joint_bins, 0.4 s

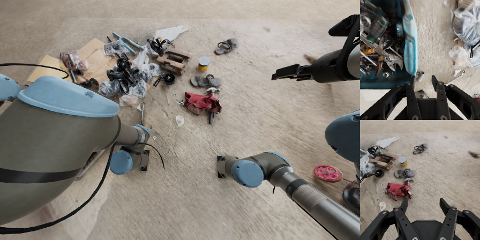R joints -72 -53 -110 -79 83 16, 370 -369 432, 49 0 -87, 0 -100 0, 87. L joints -17 -81 -109 -89 93 14, 229 637 245, -7 -13 -99, 85 -53 0, 49. Camera 74 -1 760, 30 5 -95, 7 -100 -3

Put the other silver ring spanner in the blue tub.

128 128 128 128 128 128 254 82 163 83 154 126 167 143
